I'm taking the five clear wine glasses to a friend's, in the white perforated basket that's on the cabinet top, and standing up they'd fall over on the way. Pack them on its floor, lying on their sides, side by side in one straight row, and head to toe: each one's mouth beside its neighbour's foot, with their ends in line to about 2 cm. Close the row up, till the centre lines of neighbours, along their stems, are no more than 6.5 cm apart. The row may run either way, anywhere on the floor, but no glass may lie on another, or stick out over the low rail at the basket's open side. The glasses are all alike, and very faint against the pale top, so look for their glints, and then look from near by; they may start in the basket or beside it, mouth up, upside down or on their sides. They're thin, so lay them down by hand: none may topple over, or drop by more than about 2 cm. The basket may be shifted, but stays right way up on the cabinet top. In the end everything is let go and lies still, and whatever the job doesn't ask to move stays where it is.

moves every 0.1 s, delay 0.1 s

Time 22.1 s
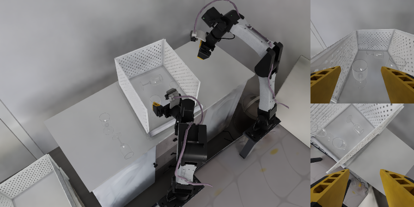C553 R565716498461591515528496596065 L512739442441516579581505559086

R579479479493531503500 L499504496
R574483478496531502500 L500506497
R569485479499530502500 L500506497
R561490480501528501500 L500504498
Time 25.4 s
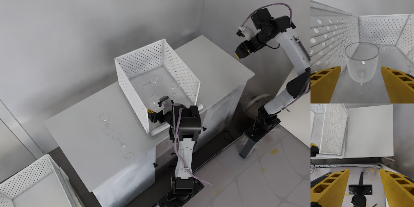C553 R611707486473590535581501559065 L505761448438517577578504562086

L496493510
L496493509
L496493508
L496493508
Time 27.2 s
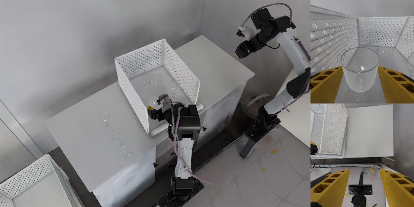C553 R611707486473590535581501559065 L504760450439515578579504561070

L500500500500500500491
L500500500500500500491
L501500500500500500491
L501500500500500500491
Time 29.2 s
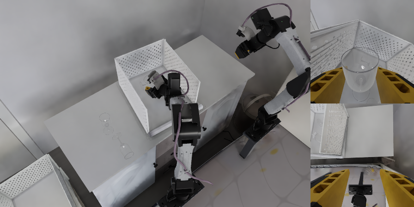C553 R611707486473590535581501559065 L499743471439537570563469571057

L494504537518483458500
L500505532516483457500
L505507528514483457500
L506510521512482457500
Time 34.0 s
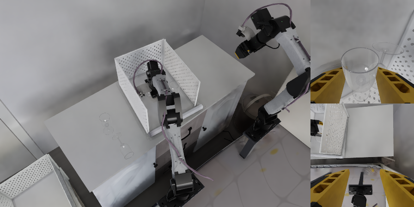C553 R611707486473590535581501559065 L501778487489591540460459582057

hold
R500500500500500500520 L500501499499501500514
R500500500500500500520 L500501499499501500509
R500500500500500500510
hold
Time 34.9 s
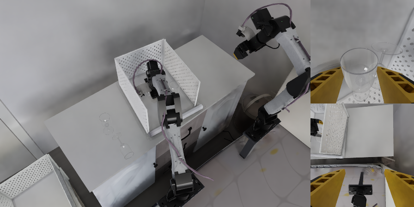C553 R611707486473590535581501559084 L501778487489591540461459583066

R473504498501485496500 L500451501507500501500
R464503497502480495500 L500435502510500502500
R454500497506475494500 L502415504512504502500
R448499497508473493500 L505402506513508503500
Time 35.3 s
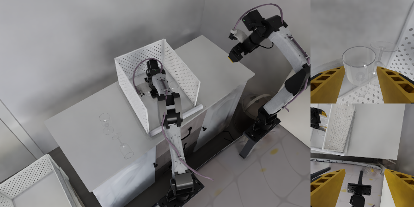C553 R602711485472592528571500571084 L501774486490591540461459583066

R440501494512469491500 L505396504516513502500
R435504492514466490500 L505396500517516501500
R431505489518465488500 L497402489516515498500
R430506489521465487500 L489407483517513496500
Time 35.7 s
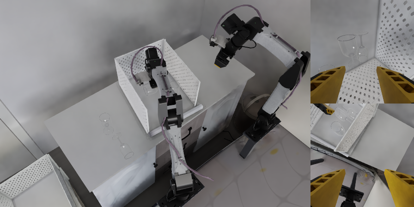C553 R581713482469592525541490591084 L502751487495587550470451582066

R433507488525467486500 L479416473516508490500
R436507488528469485500 L473422465515505485500
R443508488530471483500 L466432458514500479500
R448508490531472482500 L462439453514497475500
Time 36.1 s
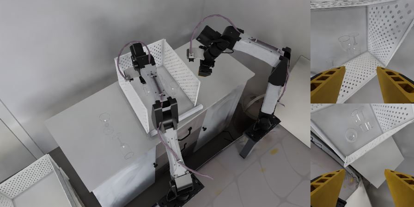C553 R556719475471590532502467595084 L491733479507581558466447578066

R458510493532474480500 L461452449512494472500
R464510495533475479500 L463465446510493470500
R471509497533476476500 L467484446507492469500
R476508498533477475500 L469497448505492469500
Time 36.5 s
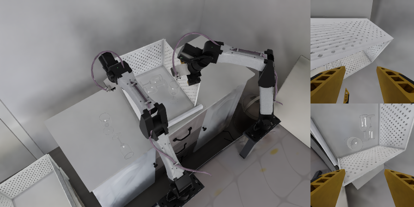C553 R541726470477585547466447578084 L470724462520572567444452568066

R481508499532478473500 L472507449504492470500
R484507499532479472500 L472513452505491471500
R487506500531480470500 L474524453504491472500
R488505500530480469500 L475530455504491473500
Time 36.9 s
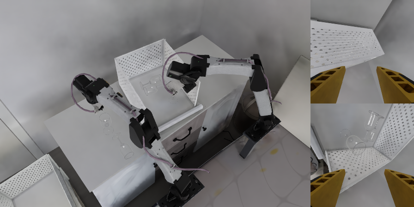C553 R535733467486575564434445551084 L455730444530564571424471558066

R491504500529481468500 L478534459505492475500
R493503499529481467500 L481538463505492477500
R495501498527483468500 L486534468505493480500
R496501498525484469500 L489528472506493483500
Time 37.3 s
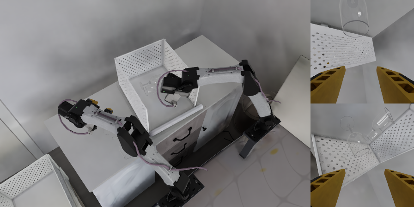C553 R532738466494562579411461523084 L443742429533555577412488547066

R497501498523487471500 L492520477506495487500
R499502498521488473500 L494517481506495489500
R499501498518490477500 L500511490505498492500
R500500497516492479500 L505506497504499494500
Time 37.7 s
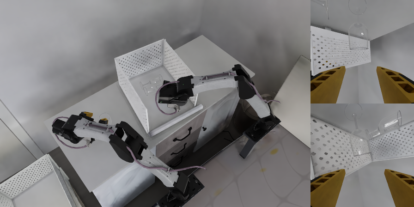C553 R531741465497549587402483506084 L438748421533548581408496540066

R500499498512494485500 L507502502503500495500
R499499498509496490500 L507501502502500496500
R500496498507497494500 L507500502502500496500
R500497498506498495500 L507500502502500496500
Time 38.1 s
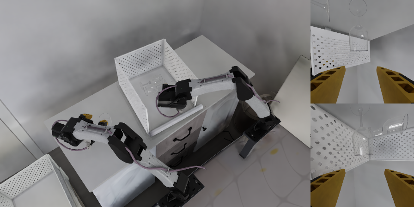C553 R531741465498543590400494500084 L438750420533546582408497539066

R500498497505498496500 L505499502501500497500
R500498497505498497500 L504497502
R500499497504499497500 L502496501
R501500499503499497500 L502497501
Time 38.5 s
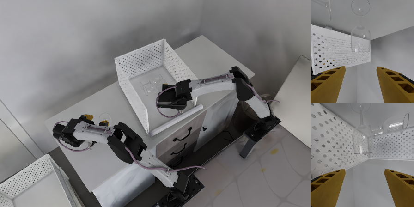C553 R531740465497540591400496499084 L439750420535545583408499539066

L501496501
L500496500
L500496500
L500496500
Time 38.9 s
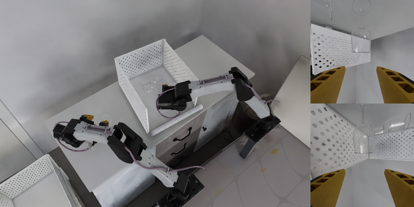C553 R531740465498538592400499498084 L439751420535544583408501539066

L500496500
L500496500
L500496500
L500496500
L500497500
L500497500
L500497500
L500497500
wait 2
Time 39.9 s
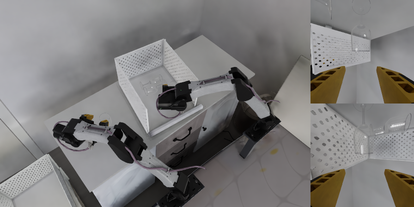C553 R531741465498538592400499498084 L439750420534544583408500538066

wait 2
R500506504
R499513508
R501519512
R502520516
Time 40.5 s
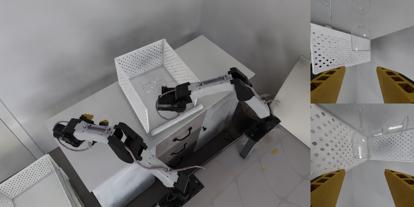C553 R530744465496538592400497497084 L439750420534544583408500538066

R503521520500501497500
R503522520500501497500
R503521518500501497500
R503523516500500496500
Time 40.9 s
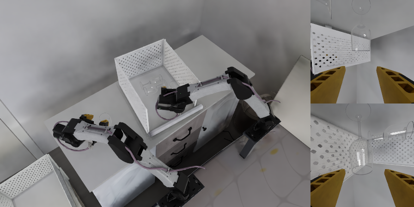C553 R530751470496538593400495498084 L439750420534544583408500538066

R503522514499500495500
R503522513499500495500
R502520511499500495500
R503519510499500495500
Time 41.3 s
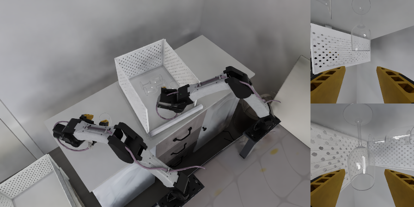C553 R529756473496538593400495498084 L439750420534544583408500538066

R503515507499501496500
R503512506499501496500
R502509505
R502507504
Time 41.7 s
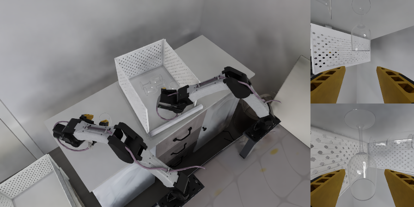C553 R530759474496538592400497497084 L439750420534544583408500538066

R502507504
R502507505
R501505504
R500502503
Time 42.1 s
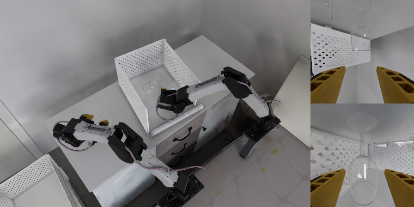C553 R530760475497538592400498498084 L439750420534544583408500538066

hold
R498498500
R498498500
R498498500
R499498500
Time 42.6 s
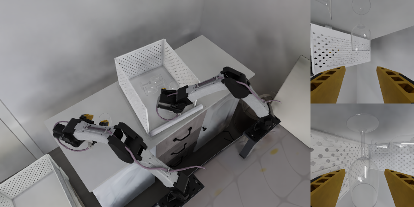C553 R530761476498539592400499498084 L439750420534544583408500538066

hold
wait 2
R500499500500500501495
R500499500500500501495
R500499500500500500491
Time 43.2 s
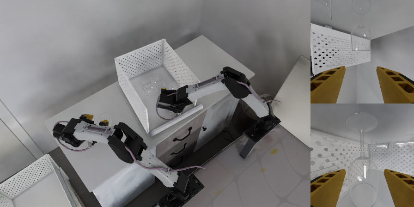C553 R530761476498539592400498498081 L439750420534544583408500538066

R501499500500500500491
R500499500500500500491
R500499500500500500491
R500499500500500500491
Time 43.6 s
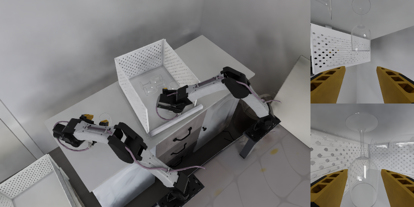C553 R530761476498539592400498498068 L439750420534544583408500538066

R500499500500500500491
R500499500500500500491
R500499500500500501491
R500499500500500501491
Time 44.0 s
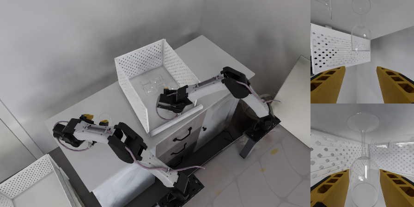C553 R530761476498539592400499498057 L439750420534544583408500538066

R500500500500500500495
R501500500500500500495
R500491500500500500495
R501483500500500500506
